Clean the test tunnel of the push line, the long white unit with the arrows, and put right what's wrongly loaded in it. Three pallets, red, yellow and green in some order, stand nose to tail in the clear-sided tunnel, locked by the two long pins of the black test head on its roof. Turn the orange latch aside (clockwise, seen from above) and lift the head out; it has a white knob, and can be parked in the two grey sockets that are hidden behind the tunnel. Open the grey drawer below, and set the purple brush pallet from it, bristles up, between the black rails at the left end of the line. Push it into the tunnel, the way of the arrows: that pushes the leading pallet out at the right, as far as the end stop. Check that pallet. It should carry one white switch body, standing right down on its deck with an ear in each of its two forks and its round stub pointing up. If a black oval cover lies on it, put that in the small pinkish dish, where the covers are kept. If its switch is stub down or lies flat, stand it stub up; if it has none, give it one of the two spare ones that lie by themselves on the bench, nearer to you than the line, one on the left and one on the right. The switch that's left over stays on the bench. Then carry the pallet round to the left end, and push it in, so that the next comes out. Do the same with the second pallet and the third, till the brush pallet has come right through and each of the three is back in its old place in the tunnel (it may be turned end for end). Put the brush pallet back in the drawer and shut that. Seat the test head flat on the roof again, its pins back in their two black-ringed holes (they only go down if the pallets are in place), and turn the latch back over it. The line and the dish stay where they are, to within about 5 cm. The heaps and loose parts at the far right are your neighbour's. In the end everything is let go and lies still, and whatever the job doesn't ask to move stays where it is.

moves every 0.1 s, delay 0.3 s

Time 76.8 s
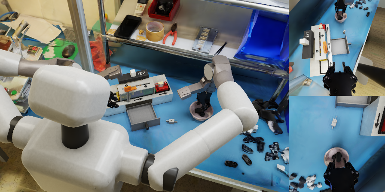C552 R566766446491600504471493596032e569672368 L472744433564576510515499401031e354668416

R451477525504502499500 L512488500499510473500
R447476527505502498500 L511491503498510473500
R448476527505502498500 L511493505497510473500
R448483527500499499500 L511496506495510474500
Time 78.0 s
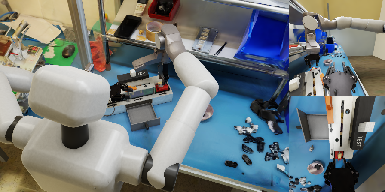C552 R521752470499600504471496596032e542668390 L487728434594480473472500404031e364694424

R502503501
R501499502
hold
hold
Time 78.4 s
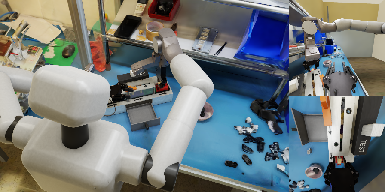C552 R520756470499600504471496596032e540669392 L487729434594480472472499404031e366696424

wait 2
R500500501500500500476
R500500500500500500476
R500500499500500500486
R500500499499500500493
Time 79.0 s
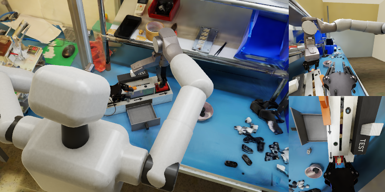C552 R520756470499600504471496596022e540669392 L488729434594480472472499404031e366696424

R500500500499500500494
R500501500500500500494
R499493499
R500484499
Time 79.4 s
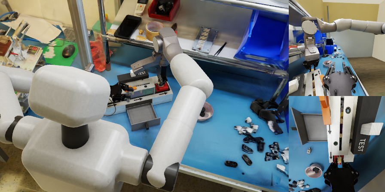C552 R520755470499600504471496596015e540669392 L488729434594480472472499404031e366696424

R499480499500501503490
R498482497500501505490
R496487492500503510490
R494490488500504514490e521490486
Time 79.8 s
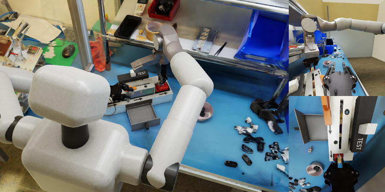C552 R520750470497600503472496596015e542667390 L488729434594480472472499404031e366696424

R494490483500506520490e531492479
R495488479500507523490
R494487476500508526490
R491487475500508528490
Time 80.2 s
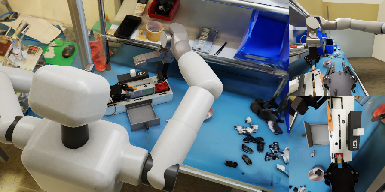C552 R517746466477597504479491597015e550666385 L488729434594480472472499404031e366696424

R490489475499507528490
R489490476499507528490 Le498505498
R487490476500507528490 Le498505498
R486491475500506529490
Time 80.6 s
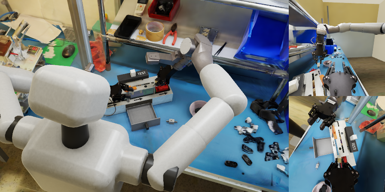C552 R513740456442581508494486599015e564669373 L488729434594480472472499404031e366696424

R484492476500505529490
R483493477499505528490
R482493476499505528490
R481494476500505529490e508534477
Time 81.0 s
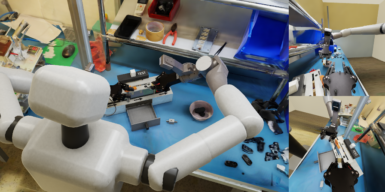C552 R507735448415550516510485598015e574679361 L488728434594479472472500404031e365697424

R482495476499505529490e505536479
R482495477499504528490
R484496480499503524490
R486498483499503520490
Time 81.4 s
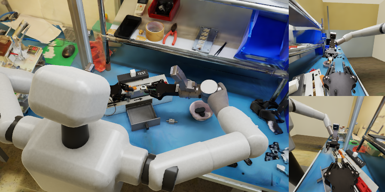C552 R499729438403506523523492597015e578691352 L488729434594479472472500404031e365697424

R490499488499502514490 L501494498
R492499491499501509490 L502488496501500499500
R495498495500500504490 L502490497
R497500498 L501495500
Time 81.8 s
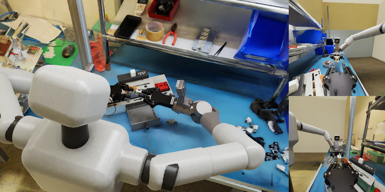C552 R494728432406481528528499596015e578699349 L488728434594480472472500404031e365696423

L501498501
hold
hold
hold
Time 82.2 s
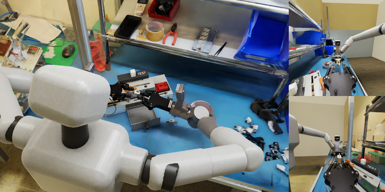C552 R494728432406479527528500596015e577700349 L488726433594479472472500404031e365696424

hold
L506500499
L511501497
L512502496
L511503497
L506502498500500500477
L502501499500500500477
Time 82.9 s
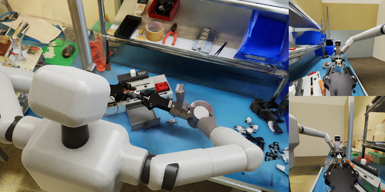C552 R493728432406479527528500596015e577700349 L492726432594479472472501404031e367696424

L500501500500500500487
L500501500499499500493
L500501500499499500493
L500501500500500500493
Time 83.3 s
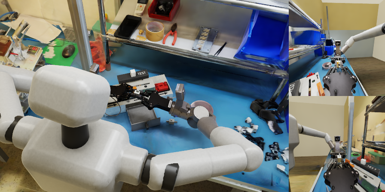C552 R494728432406479528528500596015e577700349 L493726432594479472472501404015e368697425

R500500499500500500514
R500500499500500500512
R500500499500500500509
hold
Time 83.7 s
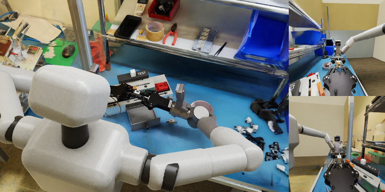C552 R494728432406479528528500596017e577700349 L493726432594479473472500404015e368697425

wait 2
R509502498500502499500
R518504497499503497500
R533509498497506493500
R542511500496507491500
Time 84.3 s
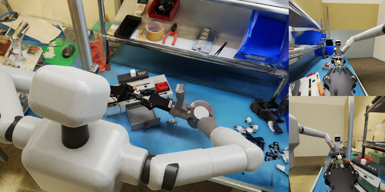C552 R496728431406480529529500596026e578699346 L493727432594479473472500404015e368697425

R553516510494509487505 L504501502500498504490
R558521518492509483505e505492482 L508503504501497508490
R561520522492510482506e503494487 L514502507502495513490
R561519523492510483500 L518503510502493517490
